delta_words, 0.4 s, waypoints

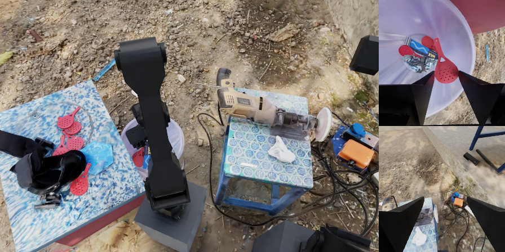R 402 360 358, 29 65 70, 93 -2 -36, 86. L -140 773 443, -26 90 34, -46 -42 78, 46. Camera 639, 0 86 52, 100 0 0

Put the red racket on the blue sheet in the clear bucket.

R tipaway 0 L left 16 down 79 away 16 tipaway 12 tipleft 8 close 5
